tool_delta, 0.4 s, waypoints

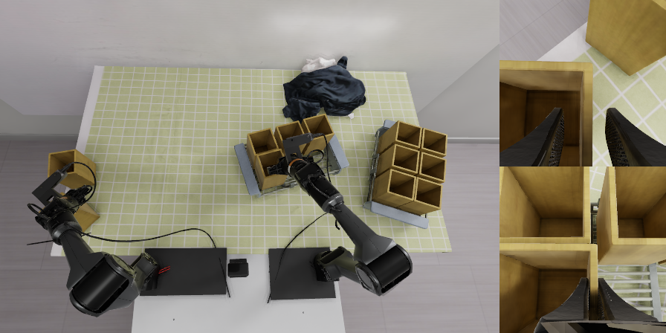R 146 827 329, -15 84 52, 96 -1 29, 6. L -531 859 190, -39 86 32, 63 0 77, 29. Camera 982, 4 94 35, 100 -4 0

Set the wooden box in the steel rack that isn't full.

R493497509501500500494 L500501500500500501501
